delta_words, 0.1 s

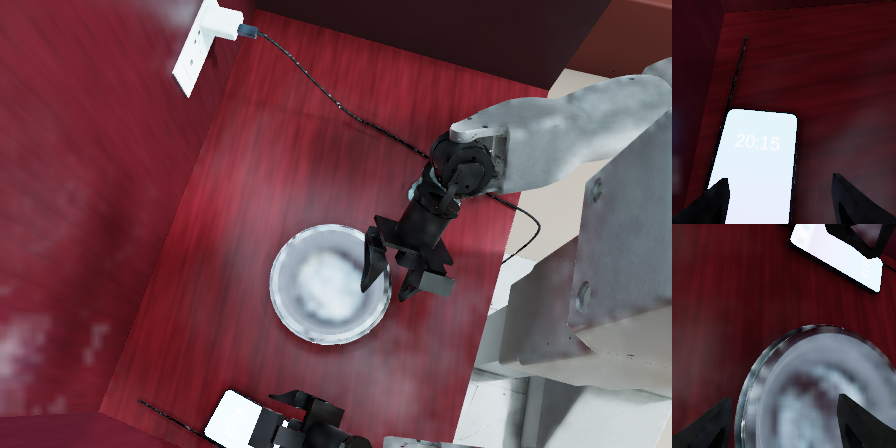R 68 724 146, -39 68 -62, -91 -38 16, 59. L -91 758 -31, -74 62 28, 36 0 93, 59. Camera 835, 0 95 32, 100 0 0

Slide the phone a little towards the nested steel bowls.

R right 19 up 10 away 23 tipnear 2 cw 3 tipright 2 open 31 L right 2 down 1 away 1 tipaway 0 open 1
